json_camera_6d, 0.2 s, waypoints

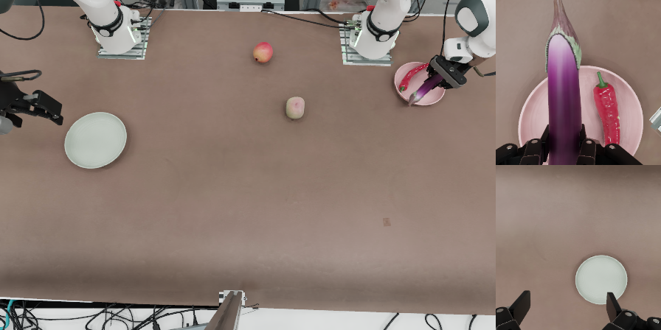R -456 -93 656, 3 32 95, -100 4 2, 89. L 684 -306 1104, -10 25 96, -64 -76 13, 34. Camera 1034, 0 -32 -95
{"right": {"position": [-0.456, -0.093, 0.656], "rotation": [0.035, 0.947, -0.321, -0.999, 0.043, 0.020], "gripper": 0.089}, "left": {"position": [0.684, -0.306, 1.104], "rotation": [-0.764, 0.601, -0.235, -0.637, -0.759, 0.132], "gripper": 0.034}}

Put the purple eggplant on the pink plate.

{"right": {"position": [-0.456, -0.093, 0.656], "rotation": [0.035, 0.947, -0.321, -0.999, 0.043, 0.020], "gripper": 0.089}, "left": {"position": [0.701, -0.305, 1.118], "rotation": [-0.775, 0.600, -0.198, -0.629, -0.764, 0.146], "gripper": 0.000}}
